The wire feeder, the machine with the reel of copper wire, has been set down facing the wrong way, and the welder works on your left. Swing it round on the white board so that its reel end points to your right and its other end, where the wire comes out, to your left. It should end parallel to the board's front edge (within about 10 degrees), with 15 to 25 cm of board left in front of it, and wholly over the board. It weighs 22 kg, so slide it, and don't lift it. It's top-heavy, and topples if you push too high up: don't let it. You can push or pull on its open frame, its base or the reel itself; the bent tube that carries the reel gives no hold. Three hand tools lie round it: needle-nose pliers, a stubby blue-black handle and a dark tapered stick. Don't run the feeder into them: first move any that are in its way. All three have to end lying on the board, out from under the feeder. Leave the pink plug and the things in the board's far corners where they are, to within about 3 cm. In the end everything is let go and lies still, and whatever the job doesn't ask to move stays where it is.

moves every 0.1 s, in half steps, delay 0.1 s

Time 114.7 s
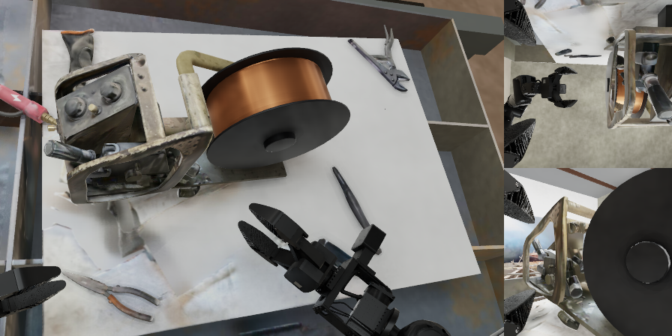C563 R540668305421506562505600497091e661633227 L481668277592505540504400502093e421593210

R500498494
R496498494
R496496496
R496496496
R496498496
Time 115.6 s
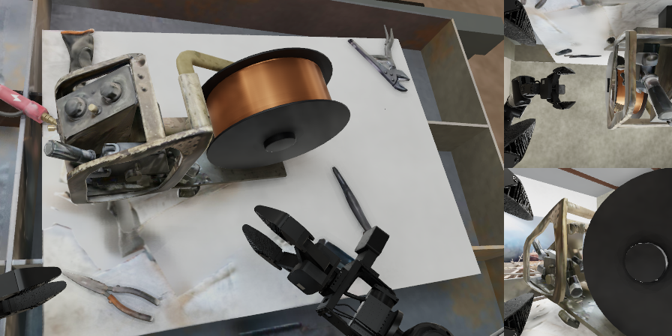C563 R540668305422506562505600496093e661633227 L481668277592505540504400502093e421593210

R496498496
R498500496
R498498496
R498498496
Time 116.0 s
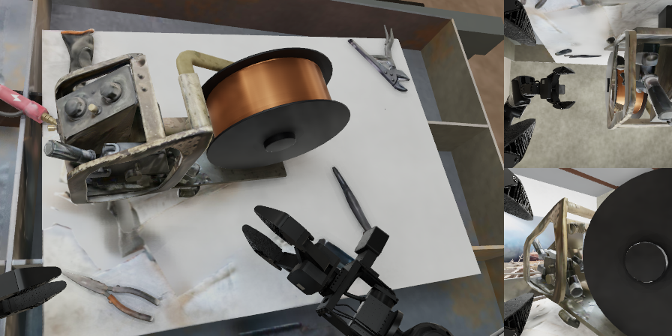C563 R540668304422506562505600496093e661633227 L481668277592505540504400502093e421593210

R496498498
R498498498
hold
hold
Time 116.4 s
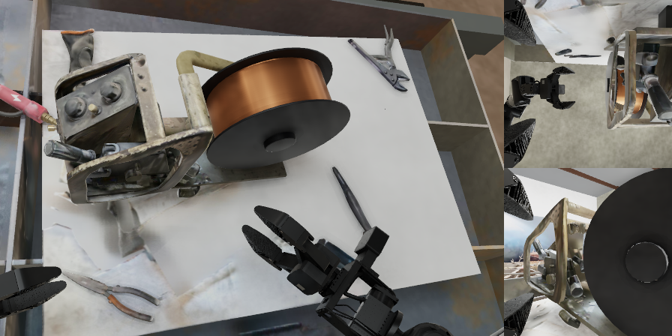C563 R540668304422506562505600496093e661633227 L481668277592505540504400502093e421593210

R498498498
R498498498
done
